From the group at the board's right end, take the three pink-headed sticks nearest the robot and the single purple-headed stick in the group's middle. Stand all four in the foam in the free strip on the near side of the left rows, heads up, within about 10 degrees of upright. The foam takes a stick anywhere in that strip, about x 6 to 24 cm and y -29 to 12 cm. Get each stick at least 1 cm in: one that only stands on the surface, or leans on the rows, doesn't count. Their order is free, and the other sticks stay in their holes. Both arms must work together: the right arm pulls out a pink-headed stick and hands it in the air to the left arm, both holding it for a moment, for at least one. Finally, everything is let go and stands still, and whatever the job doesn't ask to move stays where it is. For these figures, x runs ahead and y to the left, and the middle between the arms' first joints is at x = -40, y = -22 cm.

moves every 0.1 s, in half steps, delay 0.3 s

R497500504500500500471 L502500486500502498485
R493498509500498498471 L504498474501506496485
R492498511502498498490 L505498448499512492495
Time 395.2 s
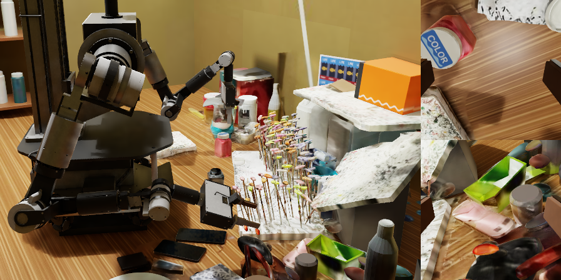C520 R535683584592537513502528404074e382664559 L520683818499600498513498401074e456662816

R493500509502498498500 L508498426499516490500
R490498513 L511496409500520488500
R488500516500496498500 L513494397500524486500
R485496520503494496500 L511496393500524486500
R480498523503494496500e480488495 L511496393500524486500e491512446
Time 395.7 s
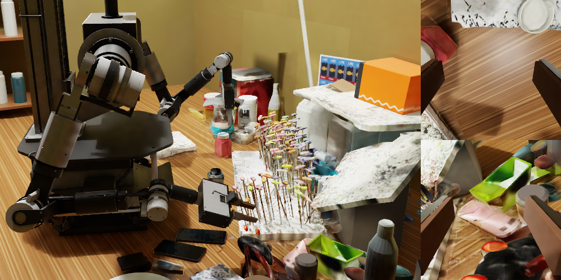C520 R533682586593535514504529404047e381663558 L522683804506600498502498400060e455663810

R480498525503496496500e480488499 L511496393498524484500e493510451
R480498525505496497500 L514494391498526484500
R479496531503494494476 L513492395496528483480
R477500535501492494476 L515490395493528481480
R477500535499492496492 L515488393489528478493
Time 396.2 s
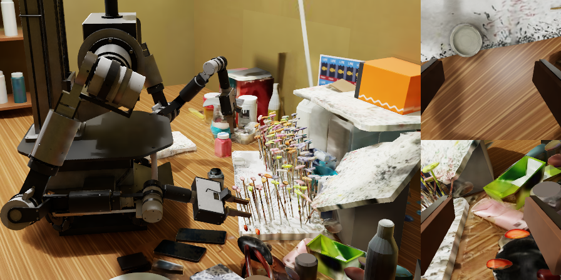C520 R529681592593531519509531405047e377660556 L526681775521598494479499402060e453666798

R477498535499492496500e487490494 L515486393485530476500
R477498537501492496500 L515486395485532476500e490506511
R477502537499492496500 L515486395485534476500e495504518
R480500538497492495500 L516486399485532476500
R480502540496492497500 L517488397485532476500
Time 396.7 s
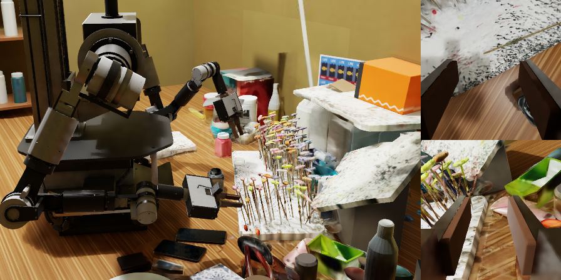C520 R523680602593526526518531407024e374657552 L531677744538590476452497413040e450668792

R480500540495492495500 L521496398489532476481
R480500538495490495500 L522502400491530477481e512494504
R483502534494492497500 L525506398495530477494e518490501
R488502531494494497500 L530514401497530477500
R488502529494494497500 L532516402497528477500
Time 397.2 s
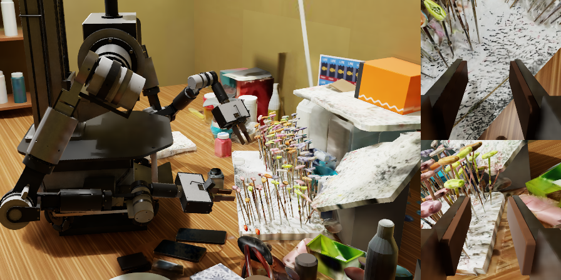C520 R516680614591523534528526408024e372655551 L538674712547572449424503435023e450668793

R488502529494494497500 L530516403499528478500
R490502525496494499500 L531516399499530478500
R491502521496494499500 L532516400499528478500
R494500515 L529514413499524480500
R494500511498498498500 L525512427498522484500
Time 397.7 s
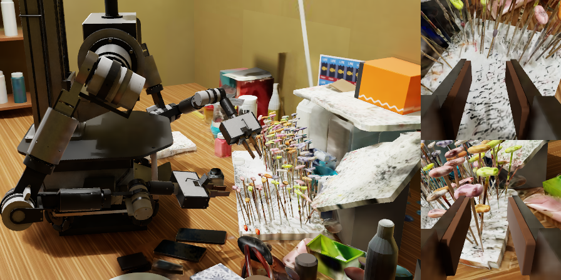C520 R513680621590523538533521408024e372655551 L546678686545561435412519456022e456665790

R494500511 L518508448500516488500e517484468
R496502512498498500500 L510502469499508492500e504494472
R497500506 L502500484
hold
hold
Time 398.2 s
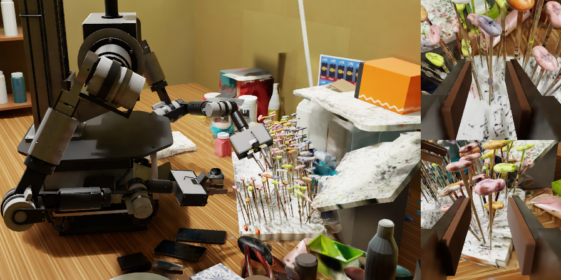C520 R512680625589522540536518409024e373656551 L552681667541554426409533474022e464659783

hold
R508508503 L505508495
R513516506 L510518489
R527526512 L516532484
R536536515 L521544477
R540532518498500500500 L522542473502502500500
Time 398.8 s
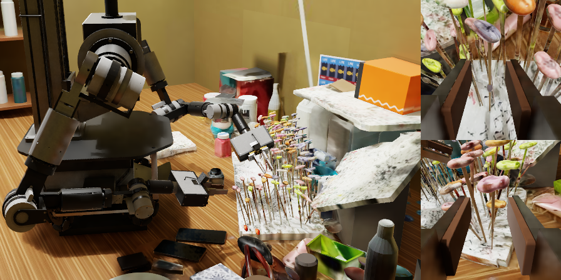C520 R512682626589523540537518409024e374657552 L553683665541553426409534475022e465658780

R540526518 L522536473
R536516517 L518526472
R534510515 L514520472
R525504512 L511514481
R515502508 L508508489
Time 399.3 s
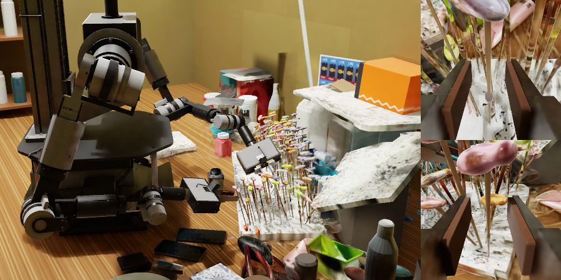C520 R522690631589523540537517409024e383664556 L559693658540553426409534476022e468653774

R508502503500500500482 L503504494500500500483
R502500500500500500482 L500500498500500500483
hold
hold
hold
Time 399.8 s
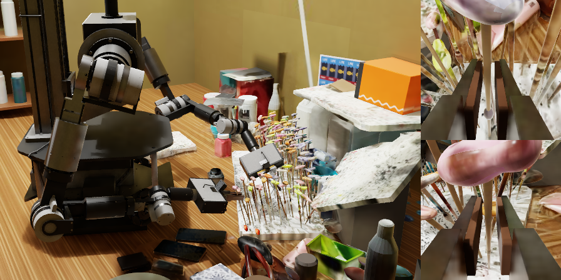C520 R527691633589523540537517409007e387667559 L561696654540553426409534476006e470650769

hold
R496490497 L498494500
R495482493 L496488497
R492468489 L493476493
R488456486 L489466492
R491466491 L487464492
R495478493 L489464490
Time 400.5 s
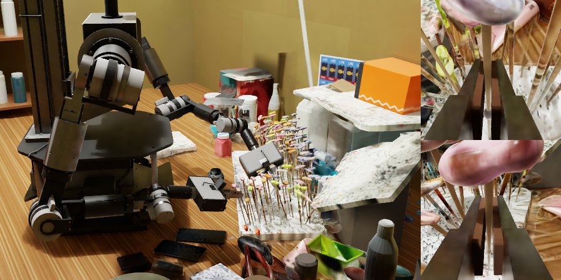C520 R526688632589523540537517409004e386667559 L560694654540553426409534476003e470650769

R497488495 L493474493
L495484495
L496492497
hold
hold
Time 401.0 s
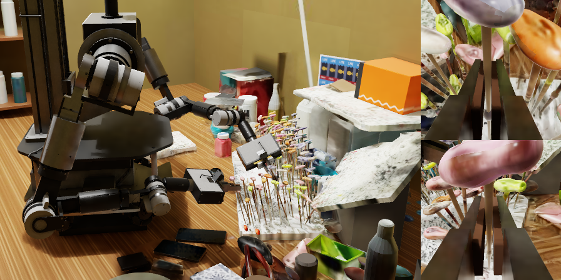C520 R524681630589523540537517409004e383665559 L558685652540553426409534476003e469651769

hold
Re503500494 Le507496507
R495498505498494498500 L497498506498494502500
R492496511496488497500 L496496516496490501500
R495498505496494499500e509500481 L495498507496496501500e494510515
R490492515492486497500e522500461 L491494521491488505500
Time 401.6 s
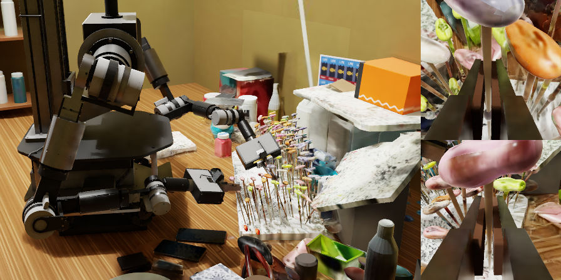C520 R524681630588523541538516409004e384665557 L557685652541553426409534475003e469651770

R490494515494486497500e522500459 L495494521493488503500e483520518
Re506500487 L495504503e511496520
R490496515494486497500 L493492519494490501500
R490496515494486497500e528500460 L493492519494490501500e480518513
R489490533490480497500 L487494535491488509500
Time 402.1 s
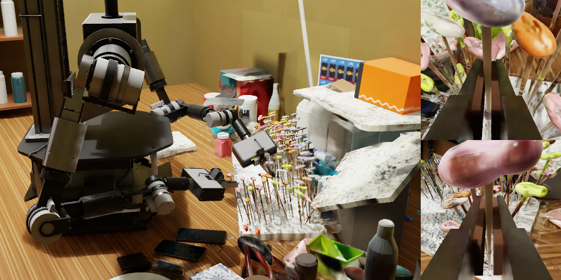C520 R522680633584523548547512412004e389665548 L556683656546550427411530465003e464657773

R492492531492482499500e543506468 L492492531493490507500e480520523
R493486535492478499500 L486494538491486507500
R489482575488466502500 L478484572484482514500
R499476593486464502500 L472486585481484518500
R510476596488470502500 L477488592486486516500
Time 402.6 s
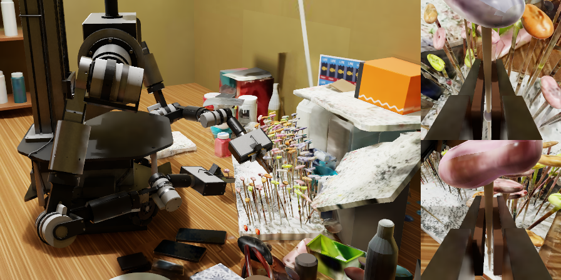C520 R519678640575525560561505421004e400666540 L554681664552548429415524454003e458662779

R518480600487474504500 L479490594486488514500
R528484601489480507500 L482490594488488510500
R536486600489486507500 L486494595493488509500
R540488599489490507500e588518622 L490496596495486505500
R545490597489492507500e582506621 L492498596498486502500
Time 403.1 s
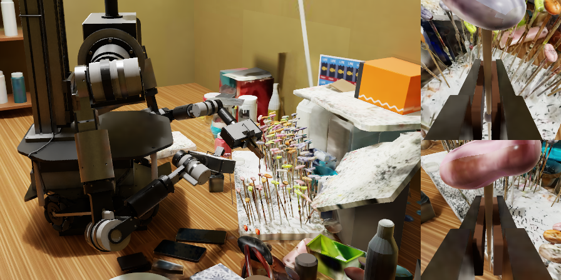C520 R520674669551539576583500444004e433675551 L548677691556545430421503439003e444671794

R546492600489492507500 L492500596500488502500
R547494598491494505500 L494500596500488502500
R549496596493496503500 L496504588500488500500
R549496596495496503500 L497508580500488500500
R548502588 L495516562498492502500
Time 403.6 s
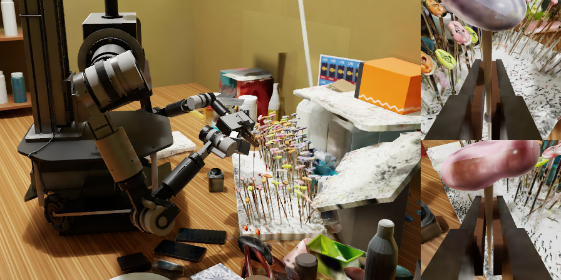C520 R530673694542550576588500452004e455677578 L546676716563545437429500430003e434674807

R547506579 L495524546498494500500
R536518560 L498530528
R526528542498500500500 L496536512500498502500
R515538522 L497538504
R507544507 L498536498e496498516
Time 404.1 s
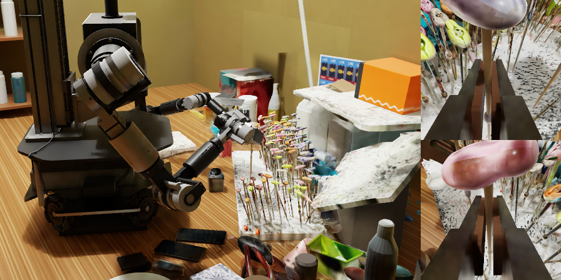C520 R542674718538553576589500455004e469671598 L546680735568545442436500424003e425675817

R504544499 L498532498e497496518
R503540496 L498528498
R503534496 L499524496
R503528496 L498522498
R503520496 L498514498
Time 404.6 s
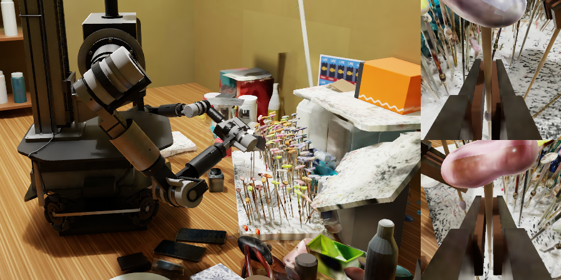C520 R545685723538553576589500455004e469670601 L546690736569545443436499423003e422675819

R501514496e506500489 L499508496
R503508496e508500489 L499504496
R505504497 L498502498
R503502496
R503502496 L498502498
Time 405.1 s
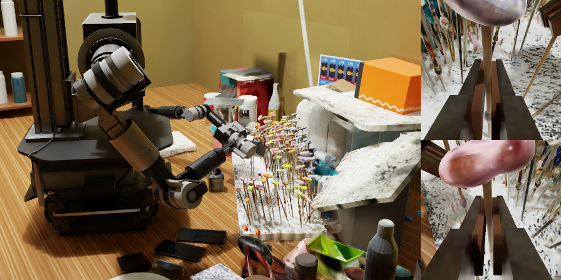C520 R545689723538553576590500455004e469671599 L546693736569545443436499423003e421676819

R503504496 L498502498
L498502498
L498502498
L498502498
R502502498500500500531 L498502498500502500530
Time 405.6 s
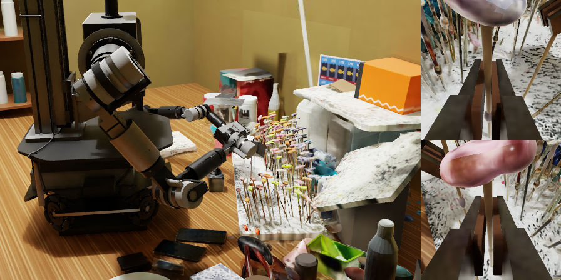C520 R545689723538553576589500455004e469671599 L546693736569545443436499423003e421676819

R502502498500500500531 L499502496500502500530
R502502498500500500510 L499498496500500500509
hold
hold
hold
R497494493 L495496503
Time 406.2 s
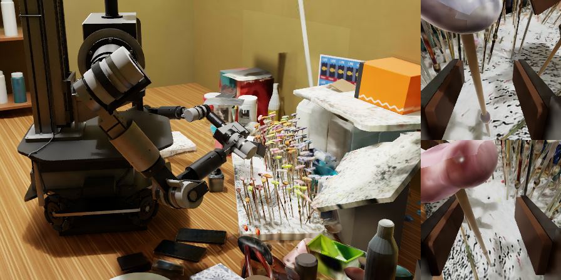C520 R545689723538553576589500455034e469671599 L546694736569545443436500423033e421676819

R494490487 L489494508
R486484472 L478490513
R478476458502502498500 L469484516498502498500
R470472441507504497500 L461484503495506493489
R464470428509504495500 L455488490493508491489
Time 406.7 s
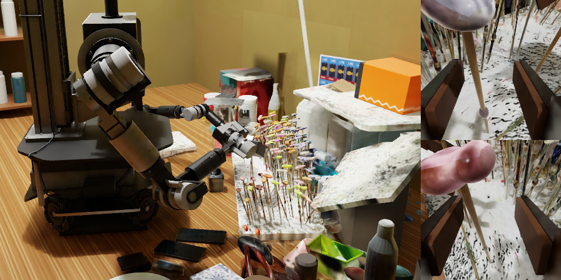C520 R544687720538553576590500456034e468672596 L544693737568545443436500423033e420675821

R459472419511504493500 L456492467491512491500
R456474413515504494500 L461492448490514488500e491494521
R454480411515506494488 L469490433491514491500
R452486408513508494488 L477490420495516493500
R450494408511508493495 L482478415497514493500
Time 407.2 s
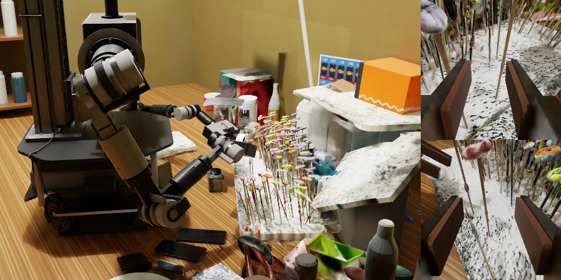C520 R535678702543544579588499452034e456677579 L533688733567535434430500429023e413675826

R450502408511510493500 L484474415498514498500
R453506406511512493500 L479470418498514500500
R453508406509512493500 L475466424500512498500
R465512404507516495500 L473468436500508500500
R477516404507520497500 L473472446500508500500
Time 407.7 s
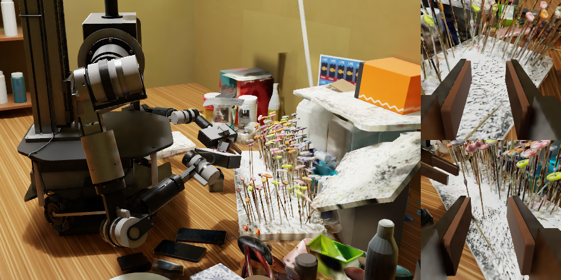C520 R522675677553530580583500445024e433677554 L527683710558529424421500439023e419676822

R492516402506528501500 L479480461500506500500
R504518400504534503500e381470509 L487484476e491508466
R510516413502530502500 L493492489e486508474
R511516425502526502500
R507510449502520502500
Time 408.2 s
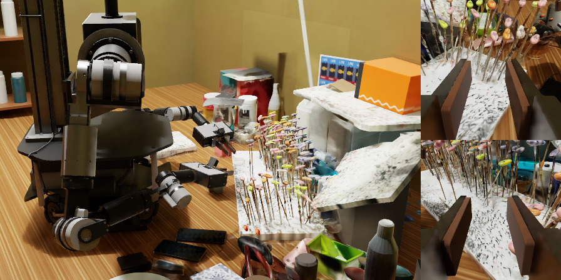C520 R517677650570522568569501428023e407668537 L520677696552529420416500445023e422677813

R505508468500512502500e462492525
R502502484
Le495502491
Le495502491
hold
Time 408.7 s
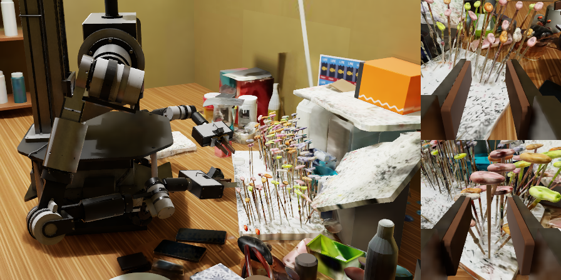C520 R519679635581522554555502416023e390664543 L520676695552529420416500445023e420678810

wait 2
R507506505
R513510510
R524516518
R533526523
R535522525
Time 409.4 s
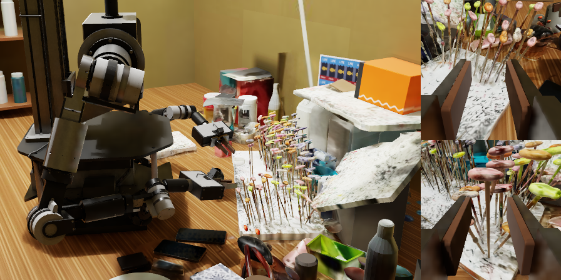C520 R520681635581522554555502416023e391665544 L520676695552529420416500445023e419678809

R535518525
R531512523
R528506518
R520504513
R513502508
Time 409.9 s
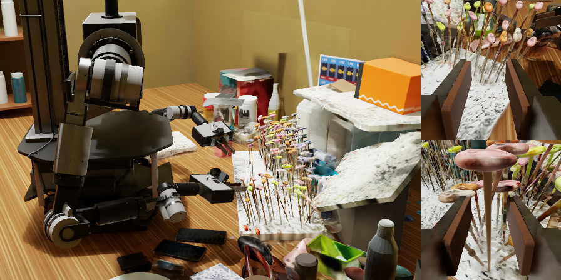C520 R528686641581522554555502416023e399670550 L520676695552529420416500445023e419678809

R505500505500500500483
R500500502500500500483e495500509
hold
hold
hold
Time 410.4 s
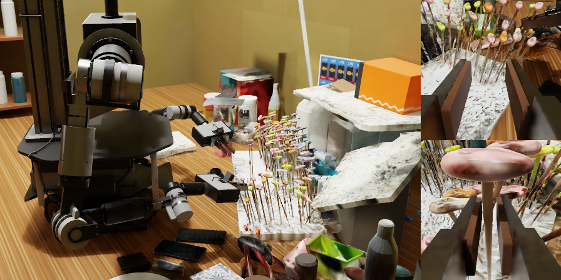C520 R532687644581522554555502416007e403672553 L520676695552529420416500445023e419678809

hold
R498490498
R498480498
R495466495
R493454493
R495462495
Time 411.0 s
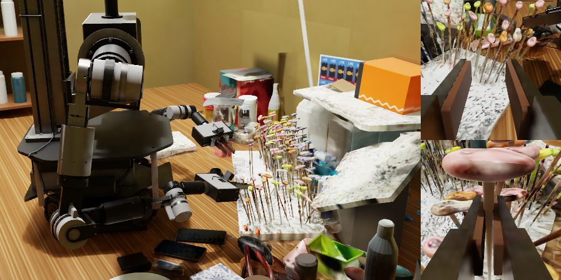C520 R532686644581522554555502416004e401672555 L520676695552529420416500445023e419678809

R497474495
R498488498
hold
hold
hold
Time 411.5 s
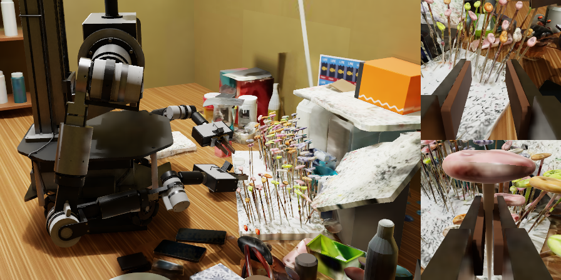C520 R531677642581522554555502416004e398671557 L520676695552529420416500445023e419678809

R492498497
R484496496500496500500
R469496492500492498500
R457494488501488494500
R450496499499484496500
R449494507498480498500e518474418
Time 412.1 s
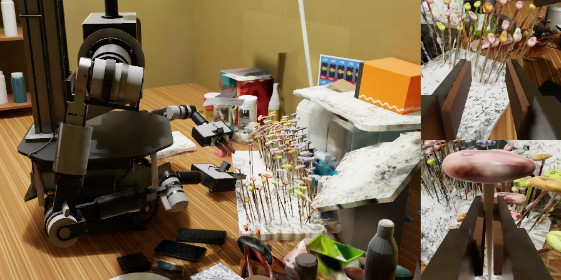C520 R528676642580522555556502417004e398670553 L520676695552529420416500445023e419678809

R461490531498478500500
R474490553496476501500
R492484574493476503500
R503486589491476505500
R519482594493480505500
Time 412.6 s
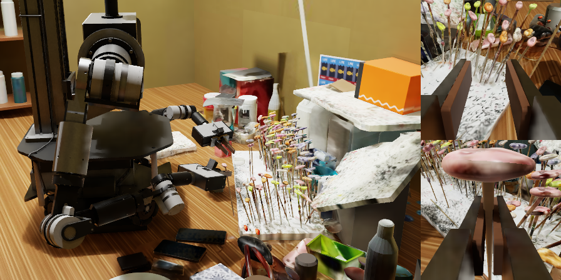C520 R515674648568521570572501431004e406668539 L520676695552529420416500445023e419678809

R529486593491482507500
R540486589489486507500
R548486586489492507500
R542488575491494507500
R535490564491494507500
